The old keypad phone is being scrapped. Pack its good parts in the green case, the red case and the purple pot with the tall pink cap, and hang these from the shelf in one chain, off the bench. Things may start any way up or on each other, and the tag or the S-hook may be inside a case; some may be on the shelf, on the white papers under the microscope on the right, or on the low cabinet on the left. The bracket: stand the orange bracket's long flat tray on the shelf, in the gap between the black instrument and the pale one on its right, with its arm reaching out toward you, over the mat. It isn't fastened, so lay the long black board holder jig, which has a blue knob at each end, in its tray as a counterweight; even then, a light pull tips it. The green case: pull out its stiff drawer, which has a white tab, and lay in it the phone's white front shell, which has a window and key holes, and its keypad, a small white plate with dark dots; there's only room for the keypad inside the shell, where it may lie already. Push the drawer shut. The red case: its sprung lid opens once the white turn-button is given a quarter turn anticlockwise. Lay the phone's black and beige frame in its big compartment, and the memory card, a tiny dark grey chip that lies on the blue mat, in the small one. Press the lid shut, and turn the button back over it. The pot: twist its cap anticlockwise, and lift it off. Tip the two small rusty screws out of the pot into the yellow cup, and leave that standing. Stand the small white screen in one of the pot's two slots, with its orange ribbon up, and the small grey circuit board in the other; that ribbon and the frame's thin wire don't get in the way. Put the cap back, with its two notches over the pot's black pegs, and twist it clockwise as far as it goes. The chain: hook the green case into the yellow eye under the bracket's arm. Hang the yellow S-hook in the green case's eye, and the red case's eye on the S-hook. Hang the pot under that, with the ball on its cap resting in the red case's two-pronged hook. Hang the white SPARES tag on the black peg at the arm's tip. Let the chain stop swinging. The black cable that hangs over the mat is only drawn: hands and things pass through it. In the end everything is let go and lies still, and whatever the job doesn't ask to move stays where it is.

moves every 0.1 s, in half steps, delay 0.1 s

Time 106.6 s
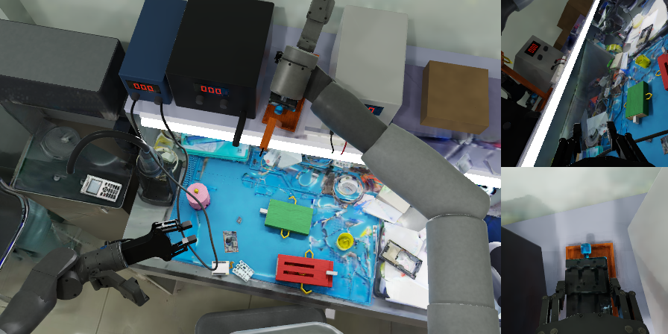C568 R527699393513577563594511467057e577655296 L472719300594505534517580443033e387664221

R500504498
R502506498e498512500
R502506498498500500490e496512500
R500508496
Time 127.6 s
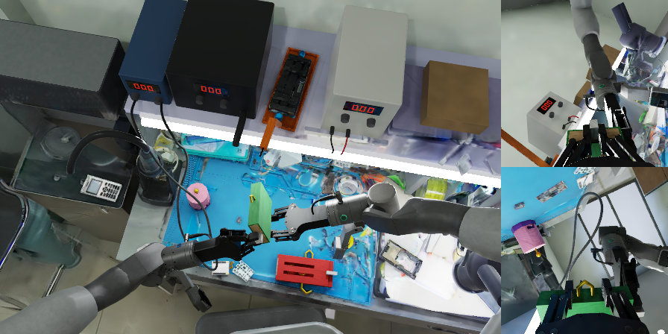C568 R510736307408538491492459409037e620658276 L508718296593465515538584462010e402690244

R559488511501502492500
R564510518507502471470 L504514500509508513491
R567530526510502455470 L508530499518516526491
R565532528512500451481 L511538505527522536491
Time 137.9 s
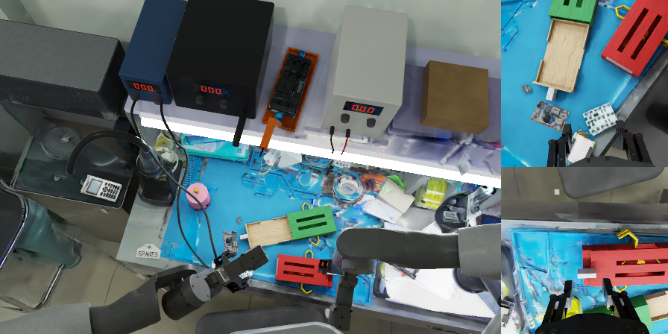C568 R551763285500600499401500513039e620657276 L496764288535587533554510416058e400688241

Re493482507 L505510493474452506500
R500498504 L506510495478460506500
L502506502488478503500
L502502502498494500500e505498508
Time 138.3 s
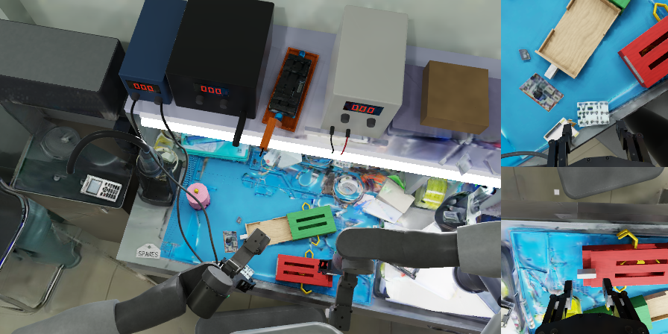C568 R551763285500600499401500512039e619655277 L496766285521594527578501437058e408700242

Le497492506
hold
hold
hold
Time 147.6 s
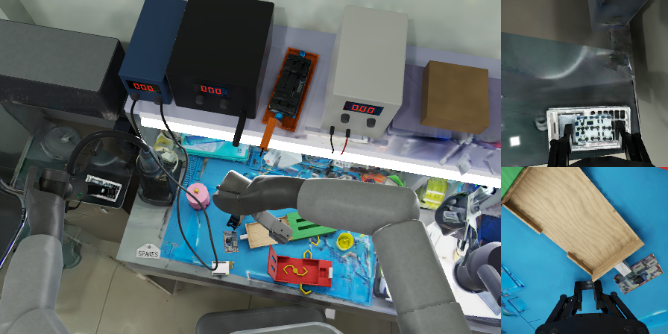C568 R494775321497600502449500414015e555664293 L397784347509594533597500475054e409687257

R496500496
R496500496
R496500496
R496500496
R496500498
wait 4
R500480500 L497480492
R500460500 L497462486
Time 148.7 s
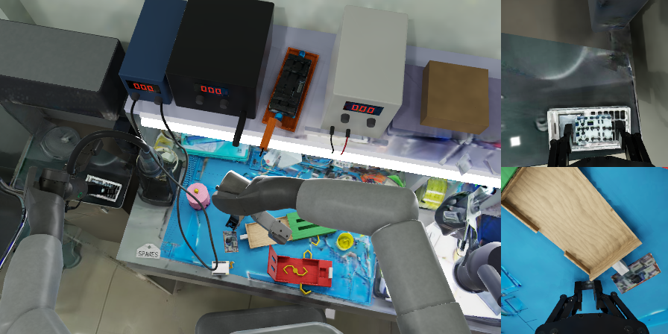C568 R493774320497600501449499414015e555664294 L397784347509594532597500474054e408687255

R514446505504498502490 L497460490518488496500
R531444507506496503490 L504470498537478491500
R558440503511492505490 L503486488541466490513
R578436499515490507504 L505494489539454492513
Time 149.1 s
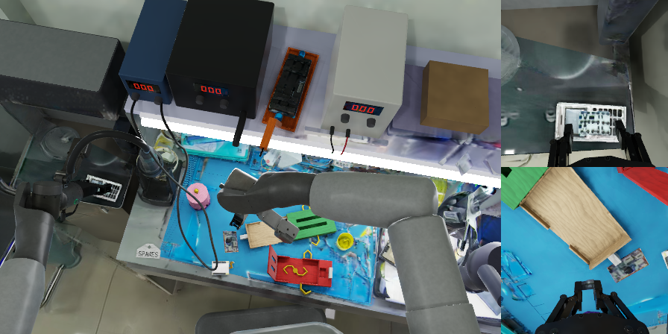C568 R497765320495600504451501413015e563656295 L396776347506586550599500487056e400687242

R601438489514488505500 L507500489532448495509
R615444481512488503490e619426479 L507502489524444496500
R615472467506484501490e608444472 L507502493517440492500e531560471
R612498456502482498504 L512502497513440489500e545568486
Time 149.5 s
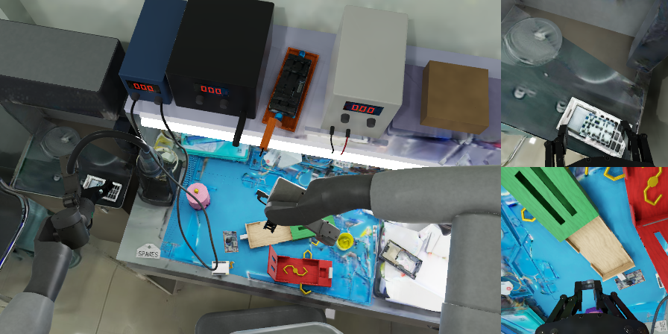C568 R517755317491599512460507409015e585644294 L395775346484573566596497527067e399695230

R581516446496474496500 L510502499508438483500
R551518447491466495490 L510502501504440480500
R548520433491464493490 L508502503498440476500
R557524418493462493504e543510484 L504502502492440475500
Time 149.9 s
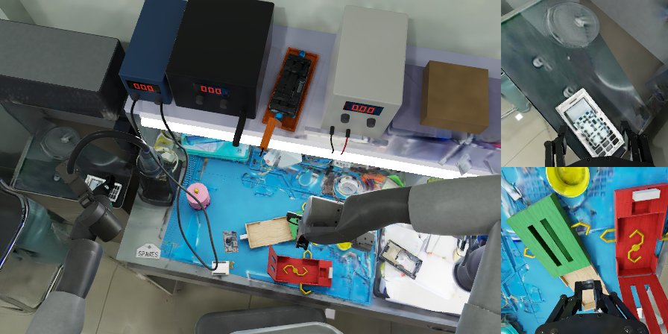C568 R532758306492599507481505402015e597641289 L396776346463574557573486566067e409706232

R564530408491470495500e554524479 L503500506482444478500
R563536402489482495490 L505504506474446478500
R544534432491490495490 L507502509474456480500e567486596
R525532462496496498504e525538492 L507502509476464484500e559472591
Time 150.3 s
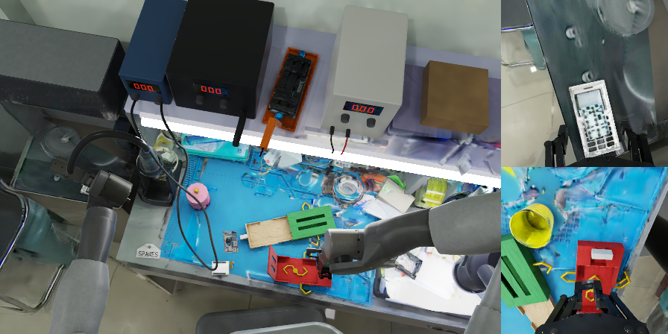C568 R544764289496600501501501400015e605644286 L397778345458586528539490591067e421708247

R511518487e521534492 L504502504487480491500
R503508490498502500490 L500496504498494496500
hold
R500498502500500500504
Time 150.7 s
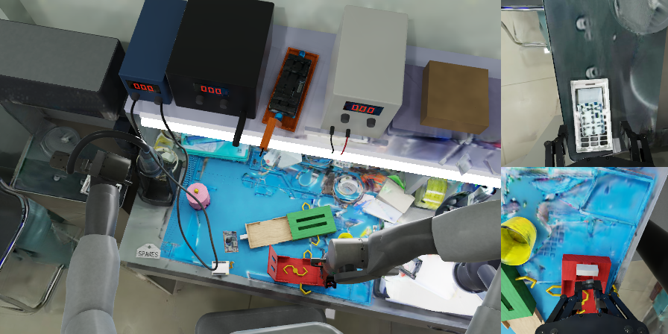C568 R546767286496600500502500400015e607648285 L397778346460590516528495596067e428705257

hold
R500498504500500500490
R500498504
R501498506502500500504
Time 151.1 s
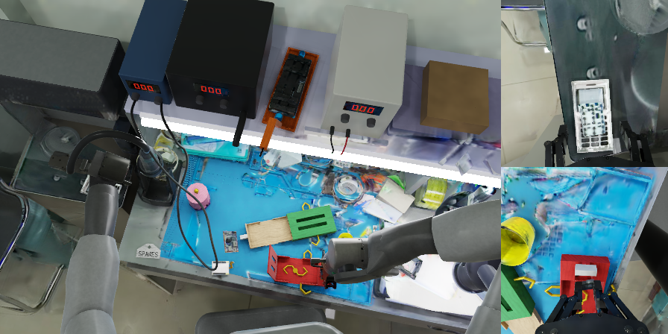C568 R546767285496600499502499400014e607648285 L397778346460590516528495596067e427705257

R500498504
R500498504502500500490
hold
R500500502500502500504
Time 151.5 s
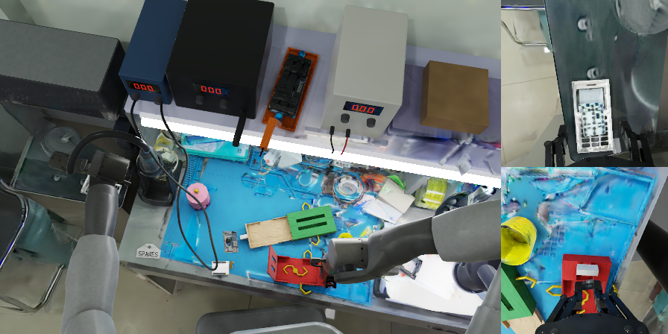C568 R546767286496600499502500400014e607648285 L397778346461590516527495596067e427705257

R502502502500518500500 L492518505
R502506504500534500490 L483536508
R502514502500530502490 L485534507
R502518502500520502504 L491524507
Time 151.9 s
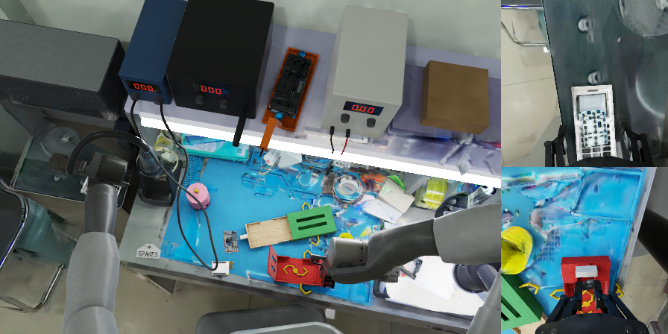C568 R546768286496600500488500401014e609651284 L395782346461591516527495596067e428704259

R502510500498510500514 L497512506500502502473
R500502502500504500508 L500502504500502502473
Re506508495 L502498502500502500483
L502498502500502500487
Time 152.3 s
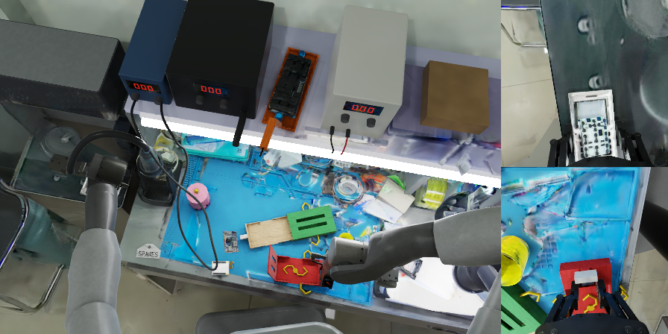C568 R546770286496600500481499402023e610654284 L394785347460590516528495596054e429702261

L502498502500500500487
L502500502500500500487
hold
L502498504
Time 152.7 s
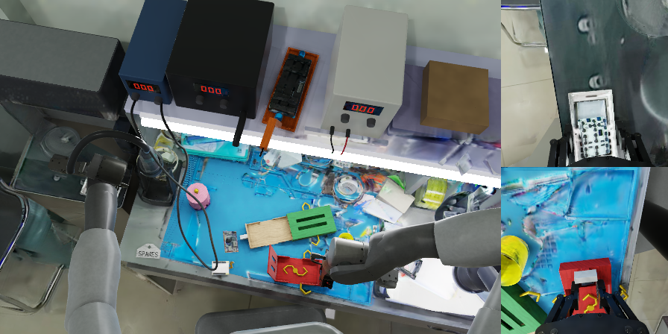C568 R546770286496600500481499402022e611654283 L394785347461591516528496596054e429702261

L502498504
L502498504
L502498504
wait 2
R502480500 L502478502
R502460500 L502458500500504502490
R498458526503502506500 L495460484497526512490
R495466553503506510500 L493472465492546523490
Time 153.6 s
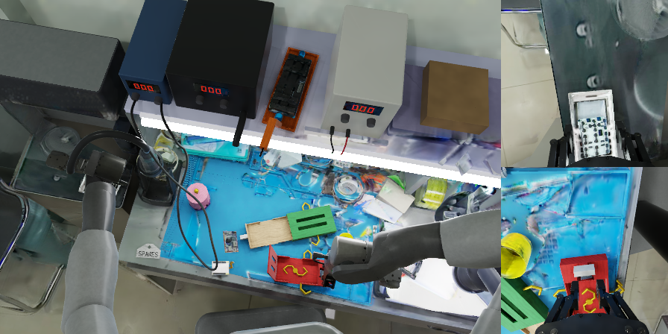C568 R546765286495600500481499402022e613652282 L394779347460590517532496595054e427703258

R507480594505512514485 L493484448488556527490
R513492623507512515485 L497488448486560527490
R524504630508514517491 L501488446484564526490
R524510626508516517500 L507486445482564522490
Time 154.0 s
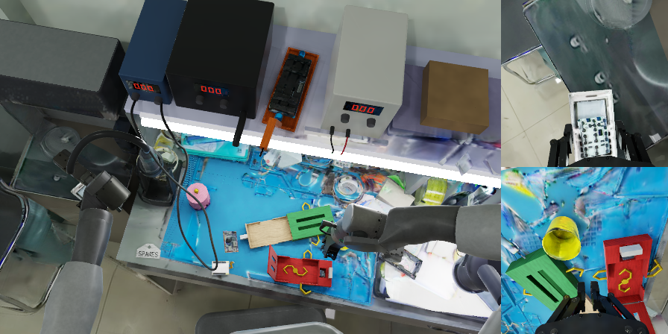C568 R547762305484599503475499403007e616649279 L392775338453584528566513574054e415706242

R523514592505512514500 L515480442482564518490e443480423
R515514559503506510500e508524495 L523478442481564514490e445468427
R508510523499504506500e508522495 L537478444484560505490
R503506508 L545474448484556501490
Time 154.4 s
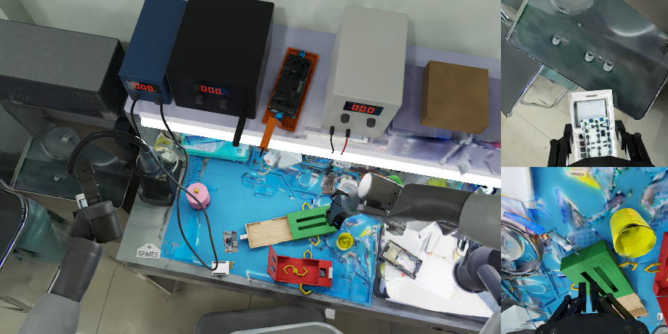C568 R550764322476597508469500405005e617650279 L396771327459583538589528535054e403701228

L577472447487558491490
L604468446490558483490
L620470449496550478490
L627474458500542474490
